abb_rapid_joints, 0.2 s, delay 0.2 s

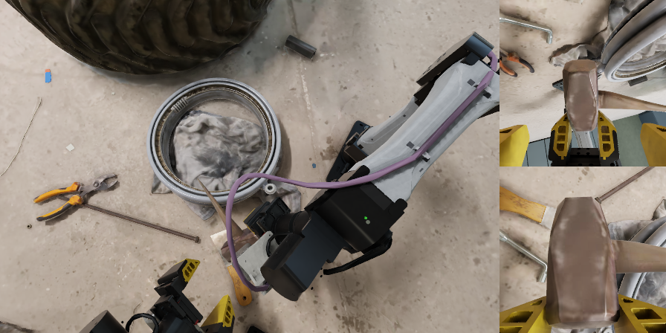R joints 75 82 74 -58 16 -2, 128 3 187, 37 30 -88, 91 -32 27, 40. L joints -21 68 67 -74 41 -89, 166 121 221, -6 -69 -72, 90 -35 26, 78. Camera 158 -4 723, 10 -18 -98, -87 -50 0
T_ROB_R: MoveAbsJ [74.8,81.7,73.7,-58.5,15.9,-1.9], vmax, fine, tool0;
T_ROB_R: g_MoveTo 40.2;
T_ROB_L: MoveAbsJ [-20.6,68.3,66.5,-73.9,41.4,-89.3], vmax, fine, tool0;
T_ROB_L: g_MoveTo 77.7;

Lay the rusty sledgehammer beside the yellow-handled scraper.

T_ROB_R: MoveAbsJ [74.7,81.7,73.4,-56.0,15.7,-2.0], vmax, fine, tool0;
T_ROB_R: g_MoveTo 0.0;
T_ROB_L: g_MoveTo 77.9;
